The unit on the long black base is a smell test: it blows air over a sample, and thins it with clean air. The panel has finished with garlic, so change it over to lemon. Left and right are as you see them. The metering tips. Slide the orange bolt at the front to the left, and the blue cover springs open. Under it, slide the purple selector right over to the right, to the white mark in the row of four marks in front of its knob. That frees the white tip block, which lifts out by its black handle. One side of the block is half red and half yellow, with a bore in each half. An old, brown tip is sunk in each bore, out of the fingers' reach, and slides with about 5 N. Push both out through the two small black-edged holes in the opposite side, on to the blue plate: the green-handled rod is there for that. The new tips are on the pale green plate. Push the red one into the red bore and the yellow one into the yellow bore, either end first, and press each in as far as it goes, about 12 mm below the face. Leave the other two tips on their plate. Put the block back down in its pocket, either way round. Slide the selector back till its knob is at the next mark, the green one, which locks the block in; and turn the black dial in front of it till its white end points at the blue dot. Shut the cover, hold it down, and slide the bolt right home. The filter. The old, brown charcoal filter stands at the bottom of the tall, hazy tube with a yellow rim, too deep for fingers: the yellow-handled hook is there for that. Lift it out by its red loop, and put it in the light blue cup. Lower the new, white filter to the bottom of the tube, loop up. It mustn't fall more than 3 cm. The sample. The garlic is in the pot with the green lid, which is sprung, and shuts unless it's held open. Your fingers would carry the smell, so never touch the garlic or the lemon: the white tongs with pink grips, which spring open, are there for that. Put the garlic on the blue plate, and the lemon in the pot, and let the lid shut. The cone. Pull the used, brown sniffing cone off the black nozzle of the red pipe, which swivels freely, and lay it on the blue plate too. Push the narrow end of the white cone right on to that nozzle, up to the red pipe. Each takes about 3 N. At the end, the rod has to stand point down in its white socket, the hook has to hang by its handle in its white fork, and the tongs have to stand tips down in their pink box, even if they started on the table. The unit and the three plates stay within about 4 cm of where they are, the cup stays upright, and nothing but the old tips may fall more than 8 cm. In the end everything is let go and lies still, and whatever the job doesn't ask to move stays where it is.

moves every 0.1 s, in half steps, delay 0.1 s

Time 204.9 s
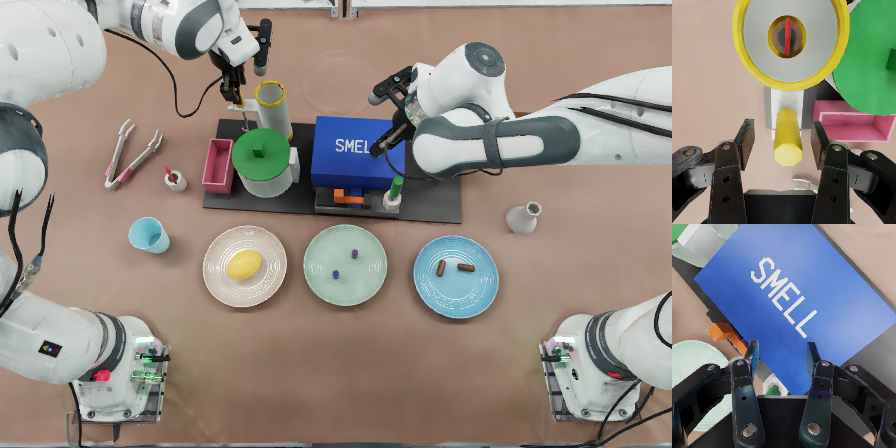C569 R521717379463592510565519574047e615598301 L439717414498600500495500400049e390604315

R492482500518460510500 L488506492498504494500
R488482500522454512500 L488498492498504494500
R488480500522452512500 L488496492498504494500
R488480500522452512500 L488496492498504494500
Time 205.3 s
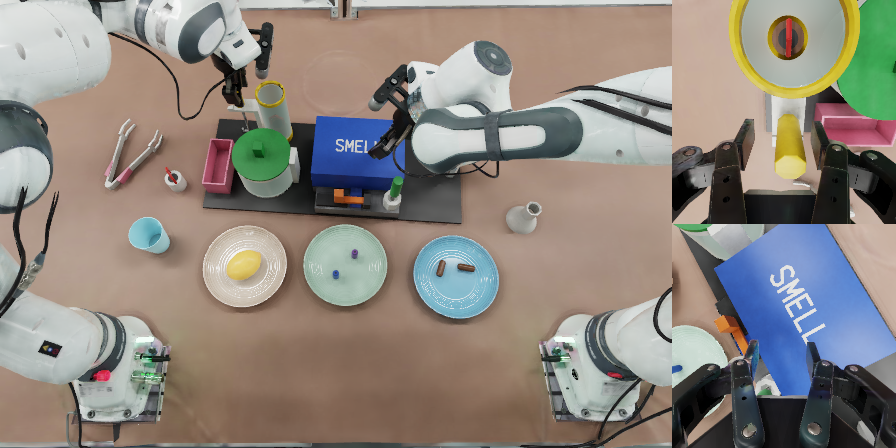C569 R519715378457590508548515586047e616597301 L439717414498600500495500400049e390604316

R490480500522454512500 L488496492498504494500
R492482502516466510500 L488496492498504494500
R492482502516468510500 L488496492498504494500
R488480502516464510500 L490496492498502494500
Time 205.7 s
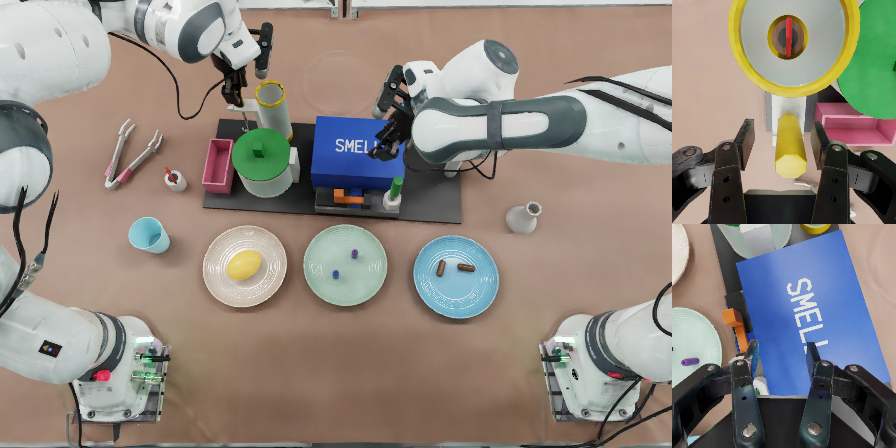C569 R517714378452588507530509595047e617597301 L438717415498600500494500400049e390604316

R488480502514470510500 L490496490
R488480502514468510500 L494496490
R486478502512466510500 L496496488
R488480502508474510500 L498496486
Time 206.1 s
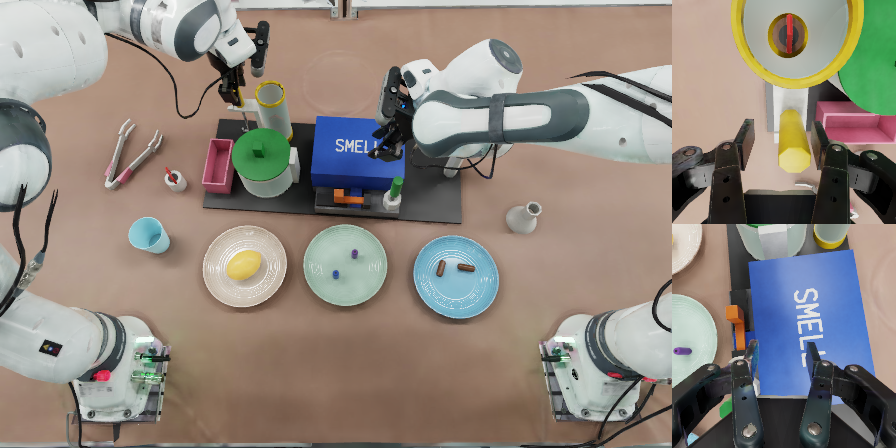C569 R516713378449586505512501599047e617597301 L437717415500600499493499400049e390604316

R490482504504484508500 L498496486
R492486506502492508500 L498496486
R492488504502496506500 L498496486
R492490504500496506500 L498496486
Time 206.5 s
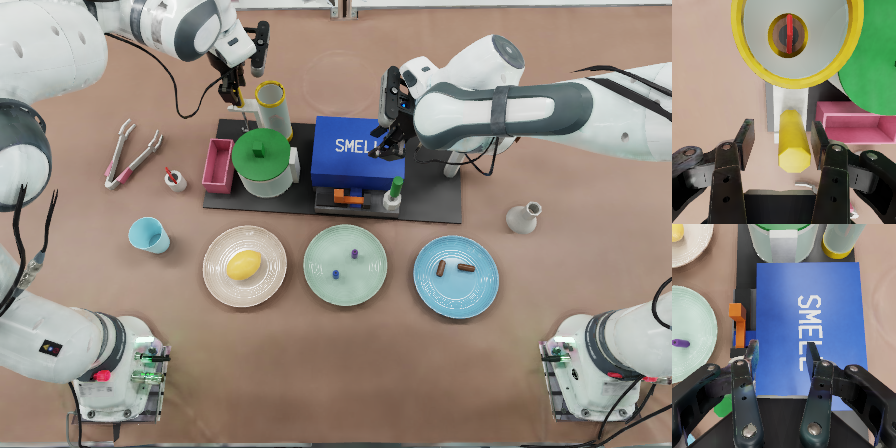C569 R516712378448585504508500600047e618597301 L437717415500600499493499400049e390604316

R492490504500498506500 L498496488
R494490504500498506500 L498496490
R494490504500498506500 L498498492
R494490504500498506500 L498498496
